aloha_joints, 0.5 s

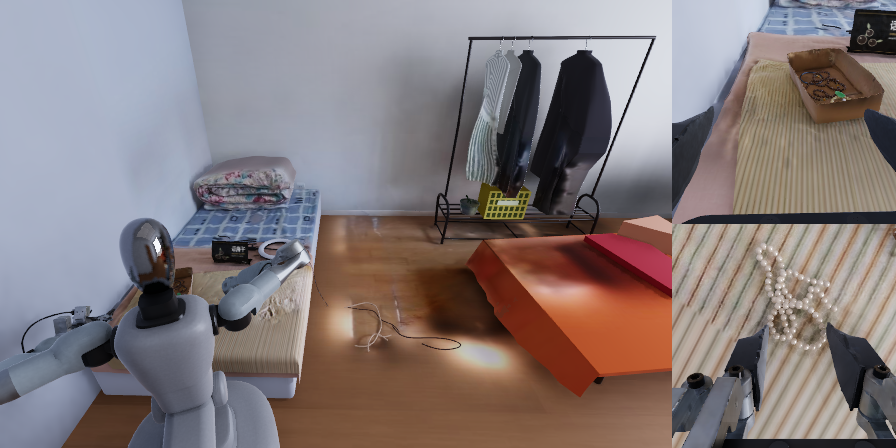R joints 40 39 -99 114 132 -14 47, 457 -190 13, 37 5 -93, 14 -99 0, 37. L joints -25 28 83 -134 -72 -8 -5, 424 342 248, 93 -23 -28, -24 -97 -2, 92. Camera -924 -256 1275, 82 -29 -49, -33 -94 0
[-0.437, 0.492, 1.447, -2.338, -1.264, -0.138, -0.086, 1.00, 0.696, 0.677, -1.730, 1.998, 2.311, -0.238, 0.815, 0.40]

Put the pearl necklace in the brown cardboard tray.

[-0.437, 0.492, 1.447, -2.338, -1.264, -0.138, -0.086, 1.00, 0.762, 0.646, -1.709, 2.038, 2.362, -0.287, 0.851, 0.00]
